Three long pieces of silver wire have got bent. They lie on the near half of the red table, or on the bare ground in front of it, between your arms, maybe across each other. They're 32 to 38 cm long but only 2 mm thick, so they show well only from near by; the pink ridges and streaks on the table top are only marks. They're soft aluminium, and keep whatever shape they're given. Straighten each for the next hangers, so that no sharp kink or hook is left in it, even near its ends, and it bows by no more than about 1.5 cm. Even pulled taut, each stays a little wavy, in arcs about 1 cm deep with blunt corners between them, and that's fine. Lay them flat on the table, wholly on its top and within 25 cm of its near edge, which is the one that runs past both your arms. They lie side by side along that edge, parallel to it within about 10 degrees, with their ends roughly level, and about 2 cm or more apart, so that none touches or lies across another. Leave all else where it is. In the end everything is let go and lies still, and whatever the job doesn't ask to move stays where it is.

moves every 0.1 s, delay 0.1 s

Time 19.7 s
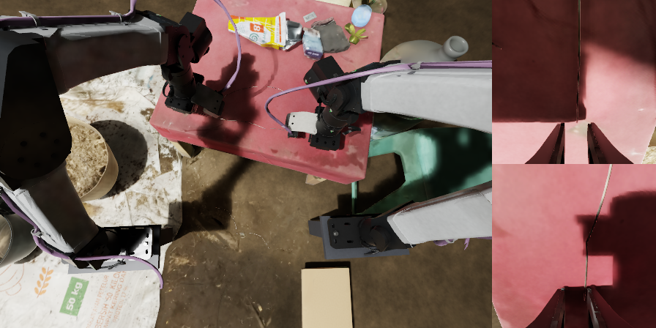C576 R555643295509600498523499597015 L465642320493600503471501404015

R480503508502501508500 L522513493496500494500
R481493509503501508500 L520503494497500494500
R482484510503501508500 L519491496498500494500
R485475514502504507500 L518477501500497494500
R490468517502507505500 L517468505500493494500
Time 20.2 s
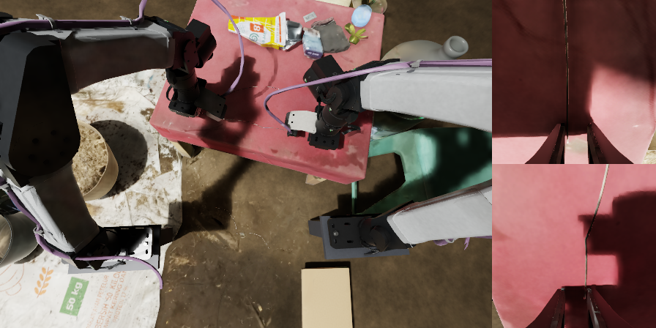C576 R553642297506600499525500597015 L467644318494600499473498404015

R495473524502515504506 L520472508501486495506
R500482527501521504506 L522479508501481495506
R504490529501525503508 L523488505500477496507
R504497530499526503505 L523496504498475496500
R503498530499526503507 L522500505498474497506
